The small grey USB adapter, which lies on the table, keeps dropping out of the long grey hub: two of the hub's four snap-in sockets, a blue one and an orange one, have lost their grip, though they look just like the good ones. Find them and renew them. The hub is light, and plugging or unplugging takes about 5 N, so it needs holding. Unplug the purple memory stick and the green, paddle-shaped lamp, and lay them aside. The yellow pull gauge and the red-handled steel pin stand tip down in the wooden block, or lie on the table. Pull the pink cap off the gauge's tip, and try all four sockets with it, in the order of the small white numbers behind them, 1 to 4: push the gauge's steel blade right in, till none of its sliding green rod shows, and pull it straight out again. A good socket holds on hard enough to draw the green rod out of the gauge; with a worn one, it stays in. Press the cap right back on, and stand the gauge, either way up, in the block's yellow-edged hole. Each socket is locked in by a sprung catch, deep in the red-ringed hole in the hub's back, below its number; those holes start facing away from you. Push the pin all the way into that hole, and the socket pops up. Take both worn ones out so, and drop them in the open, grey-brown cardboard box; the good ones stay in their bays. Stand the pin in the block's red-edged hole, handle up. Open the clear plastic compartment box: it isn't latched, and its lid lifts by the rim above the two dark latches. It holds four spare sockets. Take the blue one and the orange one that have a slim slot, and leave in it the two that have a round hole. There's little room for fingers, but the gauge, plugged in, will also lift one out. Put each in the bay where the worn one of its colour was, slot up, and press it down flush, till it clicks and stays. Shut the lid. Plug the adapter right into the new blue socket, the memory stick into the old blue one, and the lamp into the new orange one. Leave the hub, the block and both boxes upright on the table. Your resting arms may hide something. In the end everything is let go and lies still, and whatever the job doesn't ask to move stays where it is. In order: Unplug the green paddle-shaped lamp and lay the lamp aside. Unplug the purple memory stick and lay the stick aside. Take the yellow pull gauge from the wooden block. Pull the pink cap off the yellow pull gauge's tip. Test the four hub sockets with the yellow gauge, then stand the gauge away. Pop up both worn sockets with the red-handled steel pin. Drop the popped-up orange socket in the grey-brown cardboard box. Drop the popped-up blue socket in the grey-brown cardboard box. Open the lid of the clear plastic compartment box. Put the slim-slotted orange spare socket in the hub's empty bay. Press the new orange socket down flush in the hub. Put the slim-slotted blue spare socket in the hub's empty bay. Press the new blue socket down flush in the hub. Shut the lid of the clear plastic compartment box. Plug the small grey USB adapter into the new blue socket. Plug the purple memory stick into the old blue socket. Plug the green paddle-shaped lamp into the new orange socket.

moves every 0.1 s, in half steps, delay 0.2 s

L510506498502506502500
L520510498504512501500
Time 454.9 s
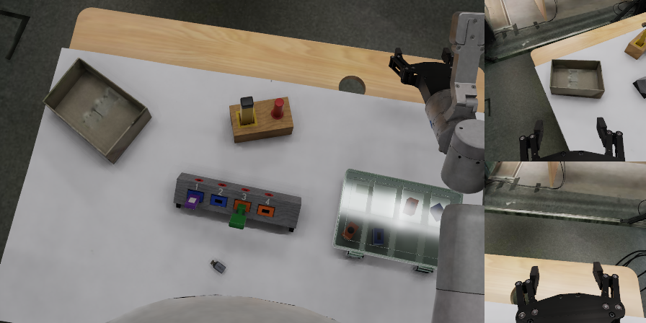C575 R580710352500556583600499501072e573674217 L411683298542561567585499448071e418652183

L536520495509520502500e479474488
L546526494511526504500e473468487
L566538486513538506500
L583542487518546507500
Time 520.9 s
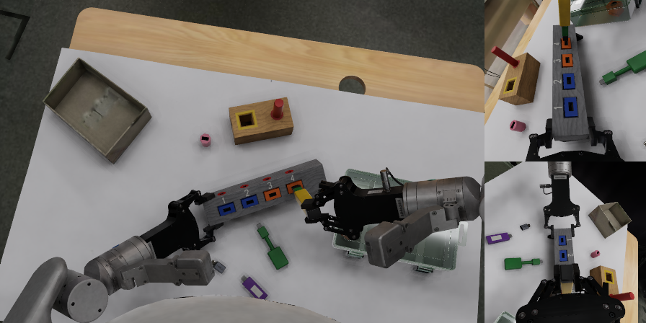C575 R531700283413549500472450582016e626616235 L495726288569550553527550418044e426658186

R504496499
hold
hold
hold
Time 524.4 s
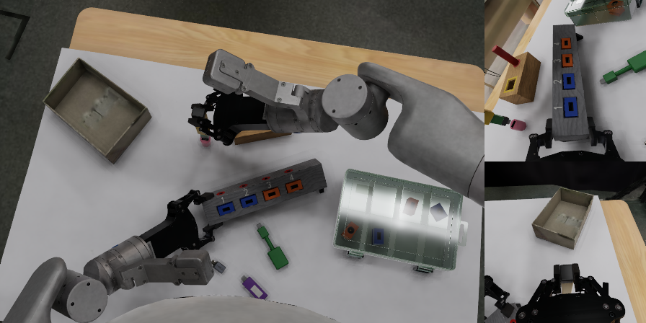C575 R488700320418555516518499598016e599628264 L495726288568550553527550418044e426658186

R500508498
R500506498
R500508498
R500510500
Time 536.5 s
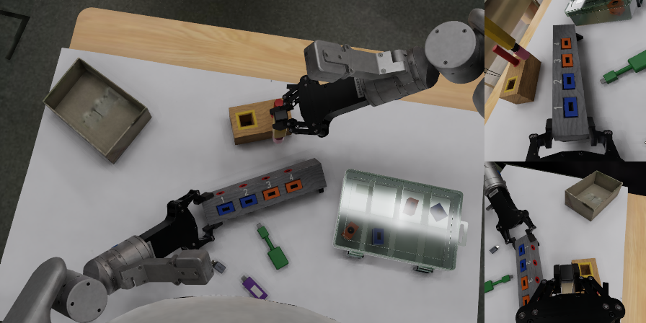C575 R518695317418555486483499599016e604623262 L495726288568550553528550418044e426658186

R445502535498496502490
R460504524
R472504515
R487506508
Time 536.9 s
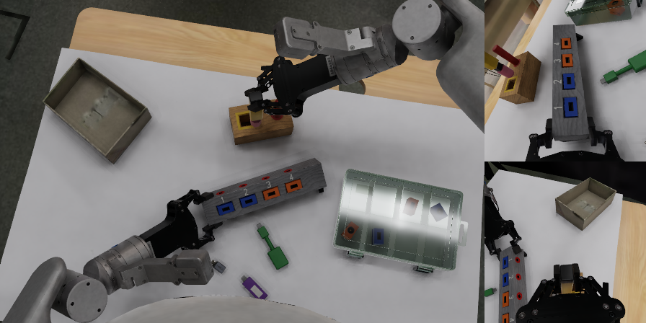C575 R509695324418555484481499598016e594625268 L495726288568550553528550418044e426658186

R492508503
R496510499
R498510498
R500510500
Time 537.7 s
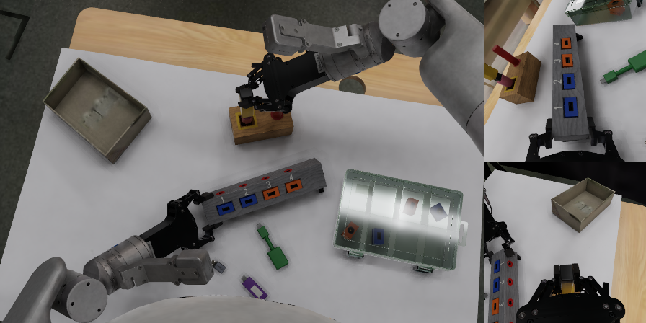C575 R506698326417554484481500598016e589627270 L495726288568550553528550418044e426658186

R500508502
R498506500
R498504498
hold
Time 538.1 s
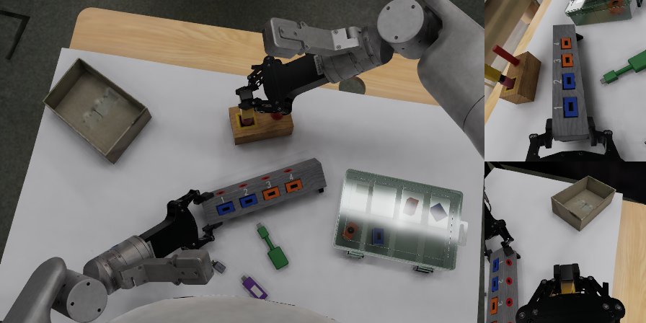C575 R506700326418555484481499598016e588627271 L495726288568550553528550418044e426658186

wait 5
R500512500
R500522500
R500530498
R500532498
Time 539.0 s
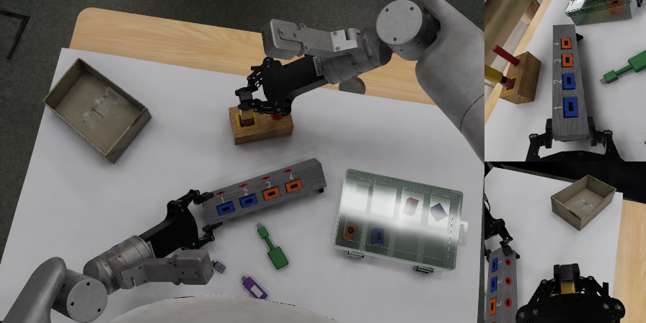C575 R506701326417554484481499598016e587628271 L495726288568550553528550418044e426658186

R500530498
R500526498
R500516498
R500508498
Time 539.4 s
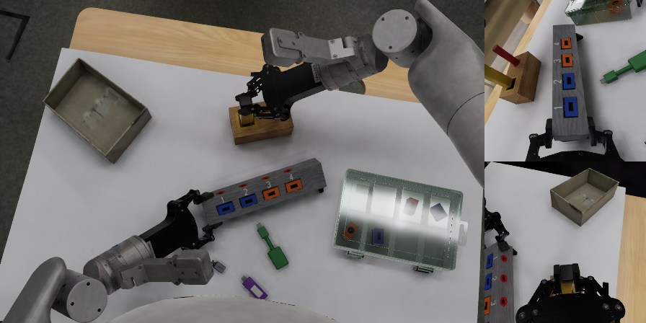C575 R506707326417554484481499598016e583631271 L495726288568550553528550418044e426658186

hold
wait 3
R500500500502500500517
R500500500500500500517
R502498502500500500515
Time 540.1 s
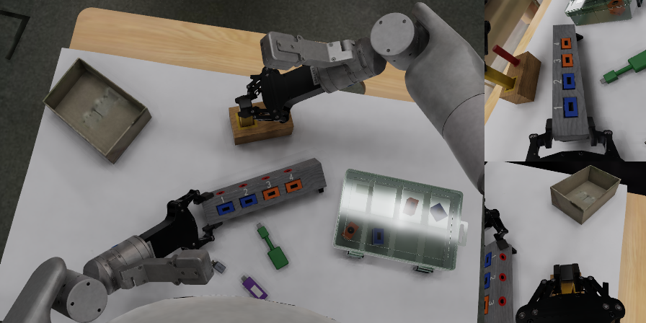C575 R506708325418554484481499598016e582632271 L495726288568550553528550418044e426658186

hold
hold
hold
hold
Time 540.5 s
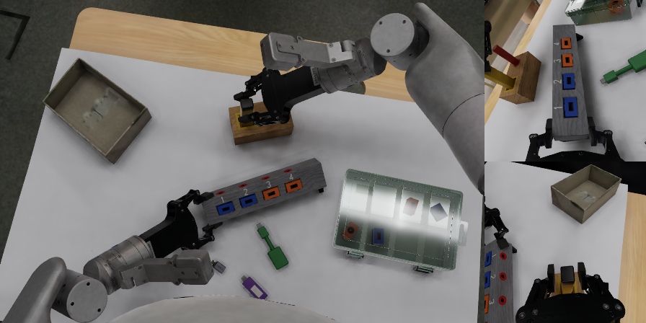C575 R506708325418555484481499598031e583632271 L495726288568550553528550418044e426658186

R509492502
R519486505
R532480506
R538478507
R538486505501510504500
R531494502501518508500
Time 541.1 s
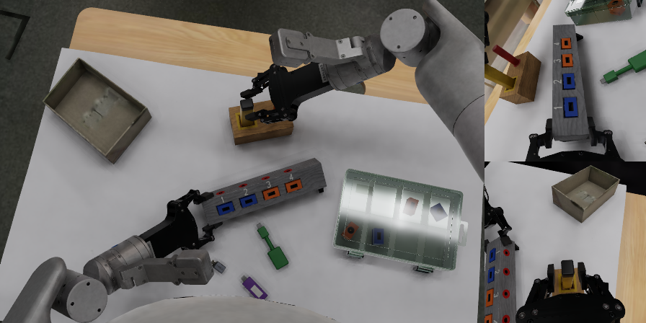C575 R510706326418554484480499598031e586631270 L495726288568550553528550418044e426658186

R540502495503528514500
R545506492503534516500
R556512485501540518500
R554514486502544522500
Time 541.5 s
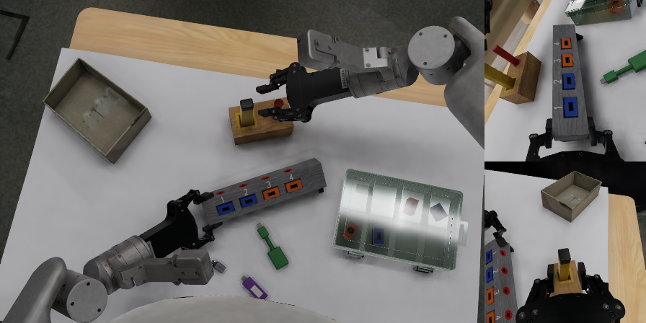C575 R516704327413549498495496600031e596630264 L495726288568550553528550418044e426658186

R544522486500544520500
R530528486499540518500
R514528489501538518500
R509532492501538518500
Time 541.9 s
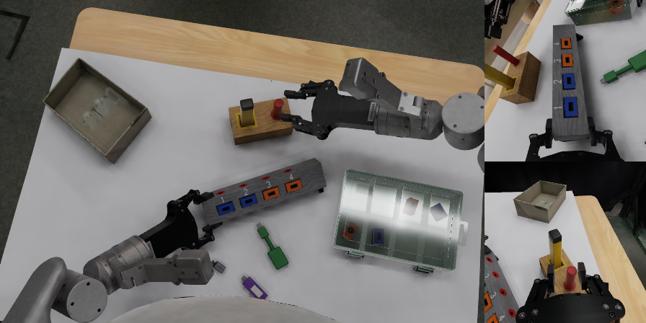C575 R524706326410535526526495597031e609634251 L495726288568550553528550418044e426658186

R503530493499532516500
R501528496499526514500
R500518500500520510500
R498514500499514506500
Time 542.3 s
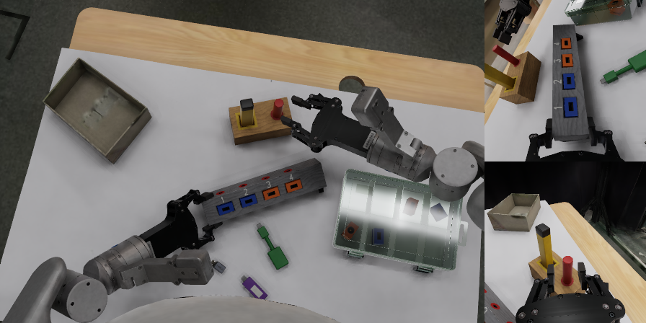C575 R525711326416524548549497587031e611639244 L495726288568550553528550418044e426658186

R498506500500506502500
hold
hold
hold
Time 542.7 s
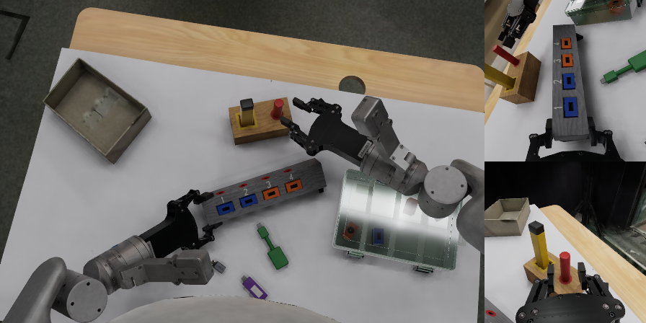C575 R526713326419521555556499583031e610642242 L495726288568550553528550418044e426658186

R489502506
R480506512498498502500
R478508514
R480508514
R484506511
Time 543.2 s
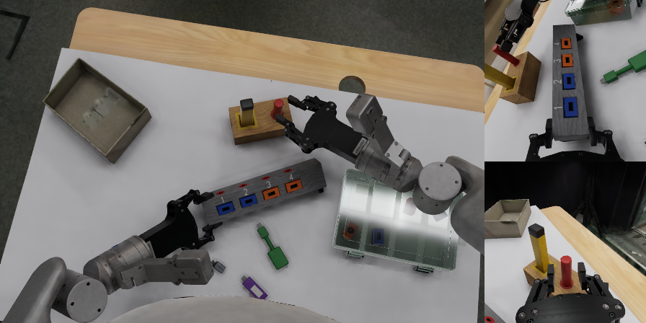C575 R523713328419520554555500583031e608643244 L495726288568550553528550418044e426658186

R485504509
R491504508500500500492
R495502505500500500492
R498502502500502500494
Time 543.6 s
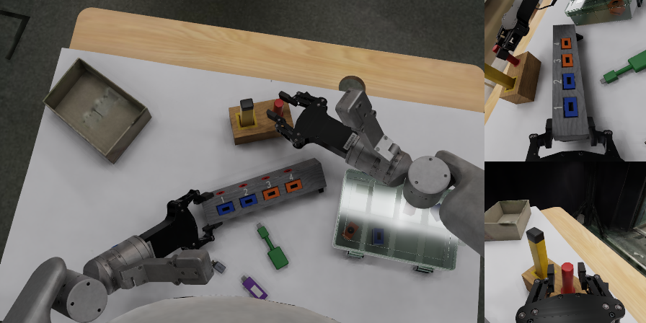C575 R520714330418520554555500583030e606645246 L495726288568550553528550418044e426658186

hold
R500502500500500500476
R500502500500500500476
R500502500500500500486
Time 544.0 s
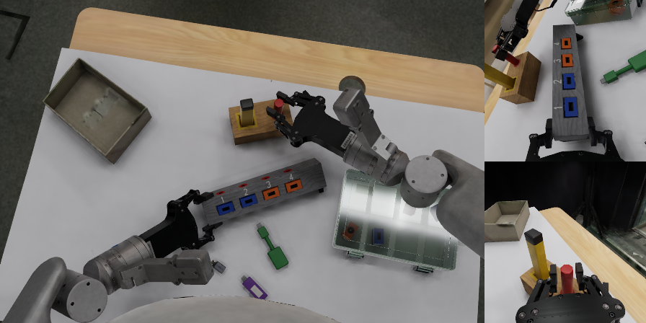C575 R519714330419520555556500583020e605645246 L495726288568550553528550418044e426658186

R500502500500500500487
R500502500500500500487
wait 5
R502488500
R502476500
R502458502
R502450502
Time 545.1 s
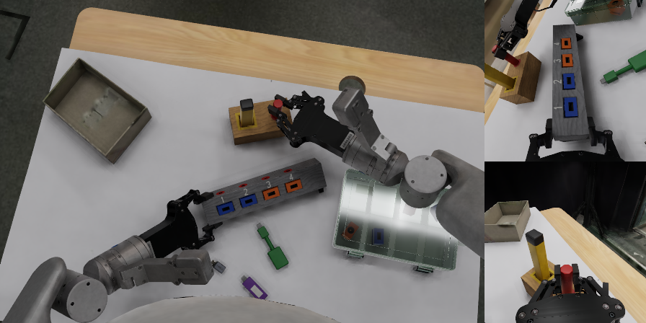C575 R519713330419520554556500583014e606645246 L495726288568550553528550418044e426658186

R503454504495500497490
R501462504489502494490
R501474506484504493490
R500486502480502491490
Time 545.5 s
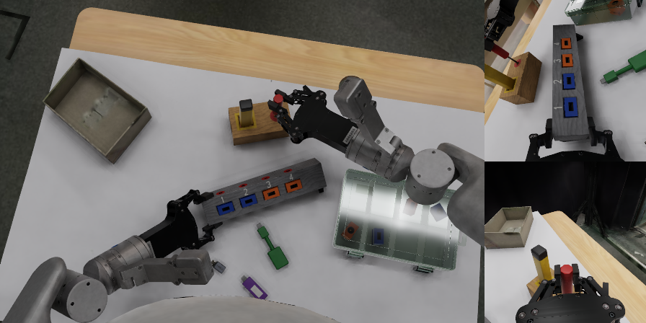C575 R519706330419524554556502583015e610640245 L495726288568550553528550418044e426658186

R498494498472504489490
R495496495465504486490
R491498483458504481490
R488500478454504480490e501478514
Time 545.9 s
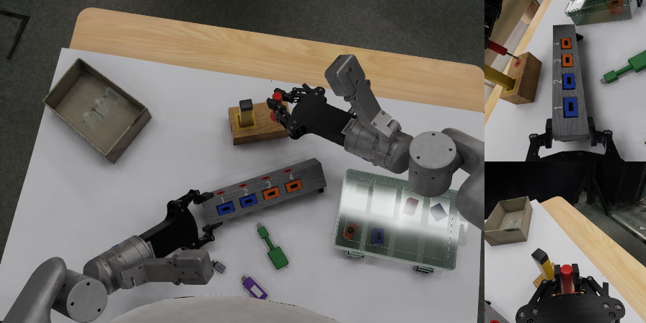C575 R518706329423540549558514580015e613634246 L495726288568550553528550418044e426658186

R480504471453504478490e490488522
R474512470451504479490
R469514473458502483490
R471514485466502484490
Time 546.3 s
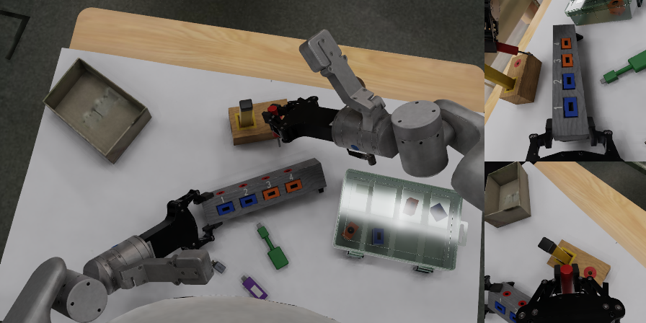C575 R516709323433567533565532569015e613630250 L495726288568550553528550418044e426658186

R482510493480502490490
R488500500495500497490
R498500502498502498490
R496502501496502499490
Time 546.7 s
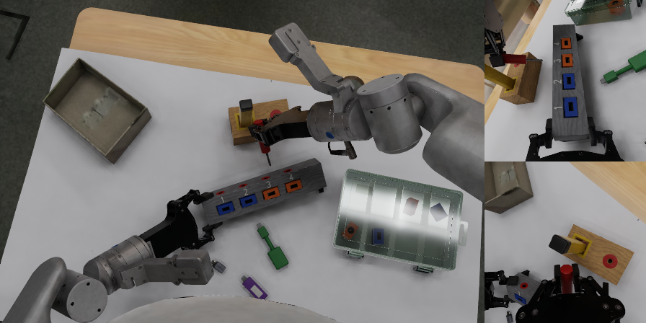C575 R512712319440578519569539561015e607630256 L495726288568550553528550418044e426658186

R492504501489502496490
R488508502485502495490
R485506505487500494490
R487506505489500494490
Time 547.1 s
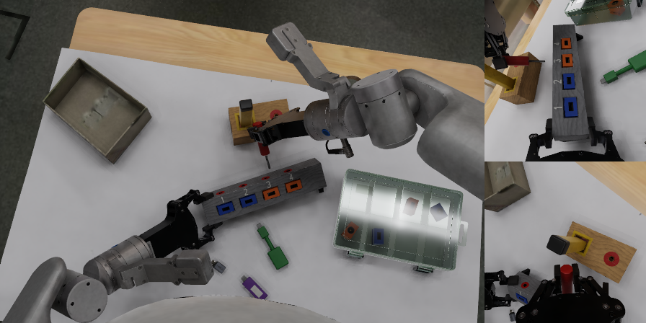C575 R511714318442580514571541557015e605630258 L495726288568550553528550418044e426658186

R491506504491502496490
R492506501491502496490
R497508494
R500506490
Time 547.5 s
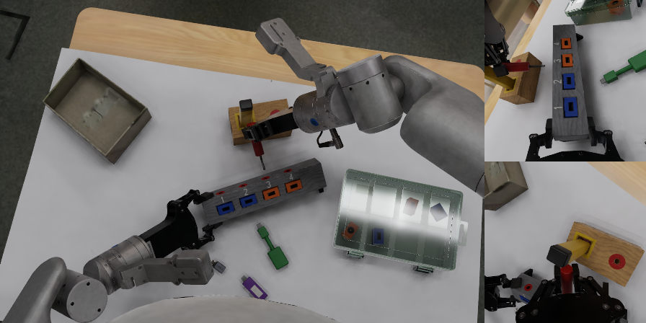C575 R509716318445583508573543553015e600631262 L495726288568550554528550418044e426658186

R502504491
R506504497
hold
hold
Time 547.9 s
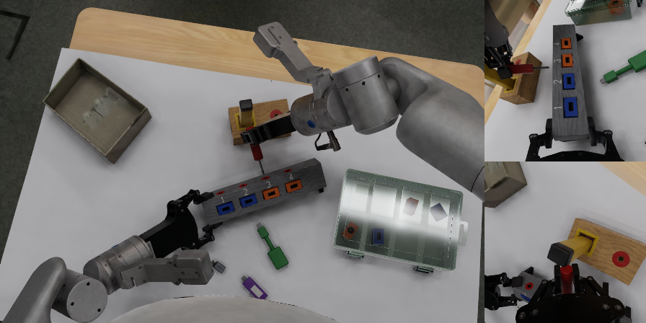C575 R509717317446584506573544552015e599631262 L495726288568550554528550418044e426658186

R503502495
R505504493
R504506491
R505504493
R503504495
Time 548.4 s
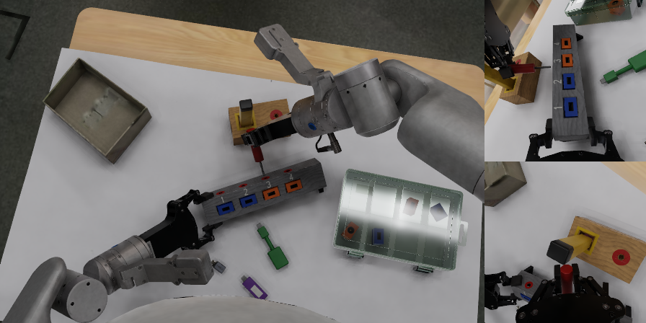C575 R509717316445584507573544552015e600632261 L495726288568550554528550418044e426658186

R503504495
R503504495
R503502495
R503502495
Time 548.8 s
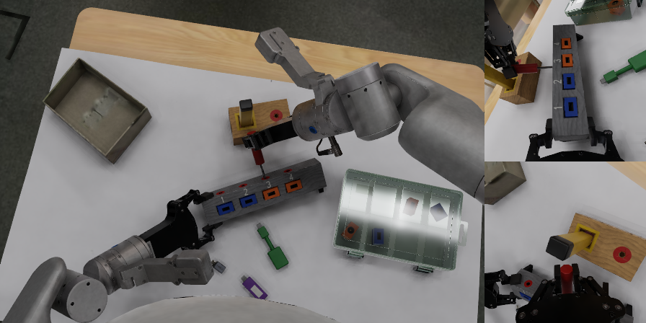C575 R510718315445584507573544552015e600632261 L495726288568550554528550418044e426658186

R503502495
R503504495
R501504496
hold
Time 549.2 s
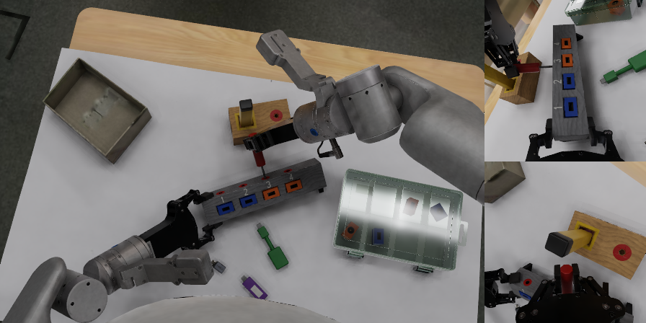C575 R510718315446584507573544552015e601632260 L495726288568550554528550418044e426658186

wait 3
R502502498
R503502495
R503504493
R503504493
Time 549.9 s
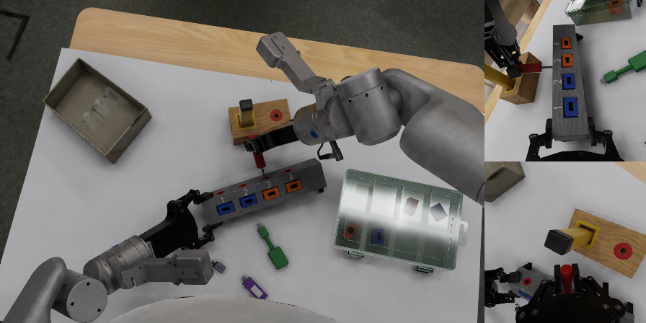C575 R510719314446584507573543552015e601632260 L495726288568550554528550418044e426658186

R503504493
R504506491
R504506489
R504508489
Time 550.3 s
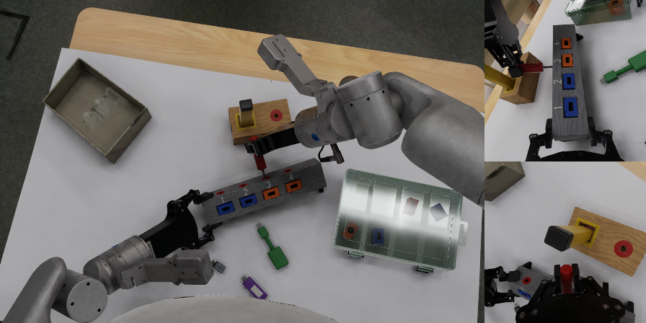C575 R510719313445583507573543552015e602632259 L495726288568550554528550418044e426658186

R502506491
R503506493
R500500500
R498496509
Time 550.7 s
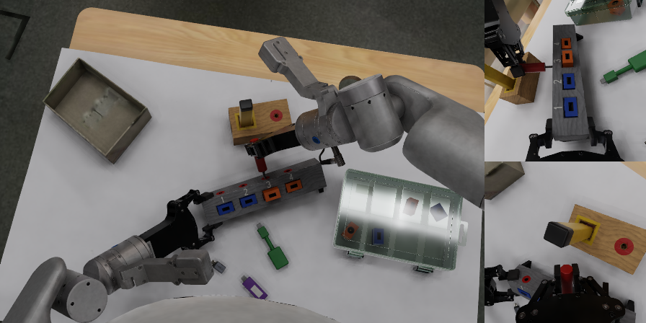C575 R511719313445583507573543552015e602632259 L495726288568550554528550418044e426658186

R495492515
R493488518
R491486520
R490484524
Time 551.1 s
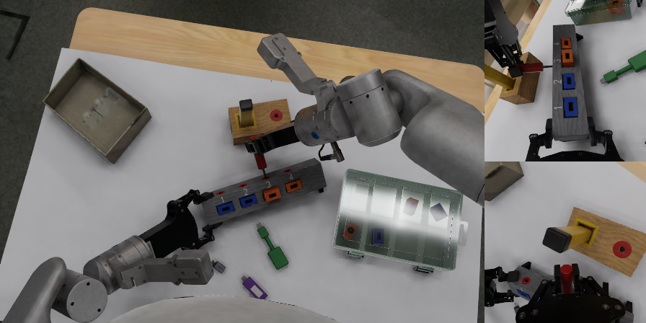C575 R510719314446584506574543552015e601632260 L495726288568550554528550418044e426658186

R486488515
R483490505
R471494495
R459496487
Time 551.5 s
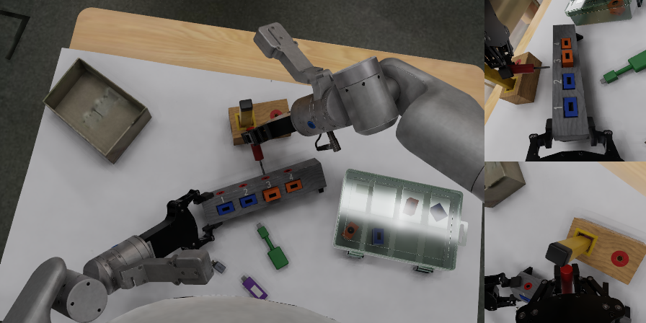C575 R509717317446584507574543552015e599632262 L495726288568550554528550418044e426658186

R441498478
R434498476
R434496476e472530501
R441498478e473528499
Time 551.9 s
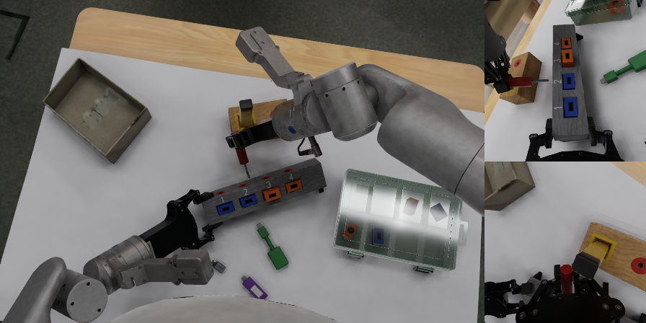C575 R501717315447584507574543552015e596634263 L495726288568550554528550418044e426658186

R456500482
R467498486
R483496495
R491496498
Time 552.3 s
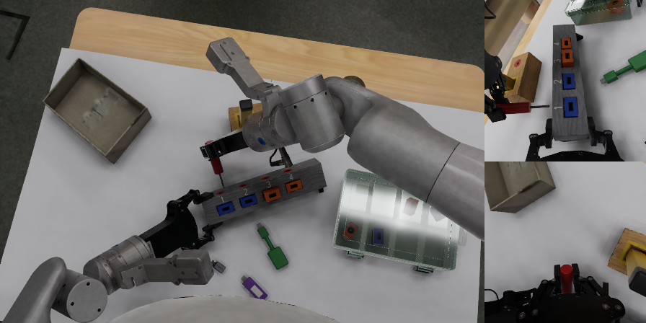C575 R492717311446584507574543552015e591638263 L495726288568550554528550418044e426658186

R496496501
R496496501
hold
hold
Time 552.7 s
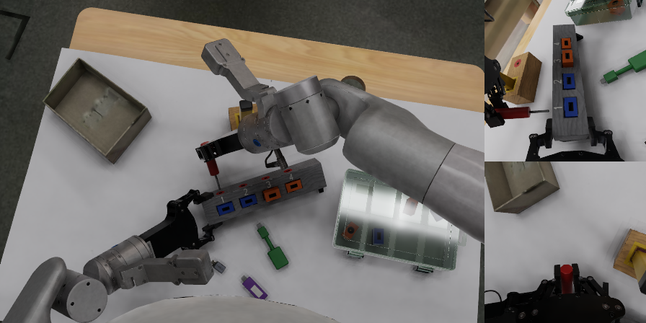C575 R491717311446584507574543552015e591638264 L495726288568550554528550418044e426658186

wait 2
R502502498502502502490
R503504493
R509508492
R509506494
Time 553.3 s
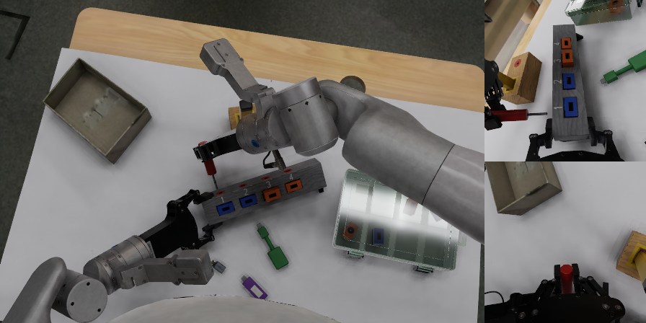C575 R490716310445583508573544552015e591638263 L495726288568550554528550418044e426658186

R507506495
R505508495
R506508497
R508506497
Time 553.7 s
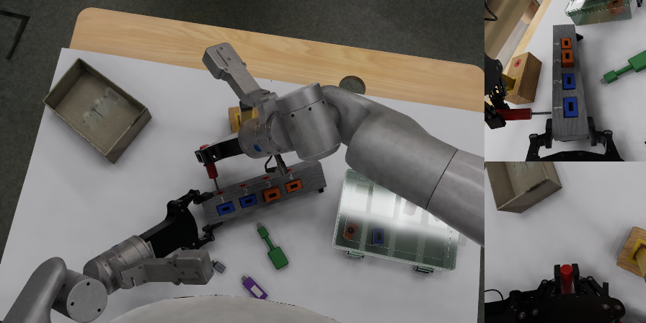C575 R490717309445583508573544552015e592639262 L495726288568550554528550418044e426658186

R507506495
R505506495
R505508495
R505508493
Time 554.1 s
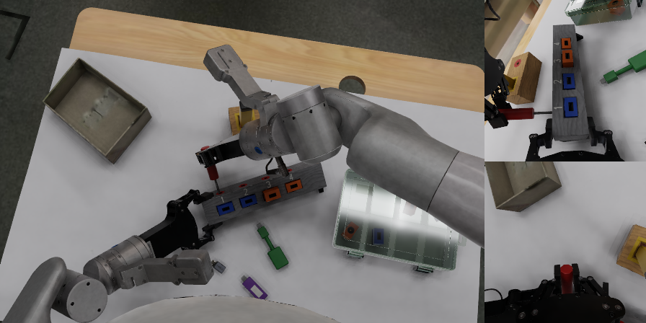C575 R491717309445583508573544552015e592639262 L495726288568550554528550418044e426658186

R505508493
R505506495
R503506495
R503504495
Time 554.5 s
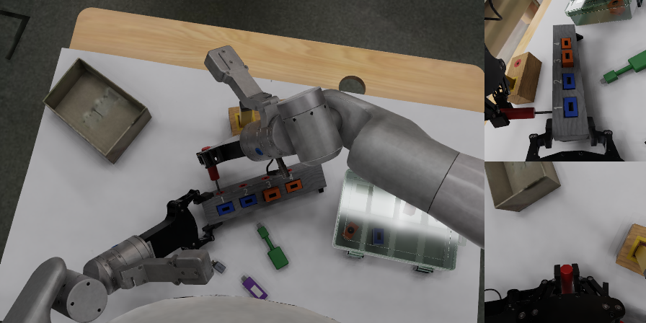C575 R491718309445583509574543552015e593639262 L495726288568550554528550418044e426658186

R503504495
R504504497
R502504498
R502504498
R502504498
R502504498
R502504498
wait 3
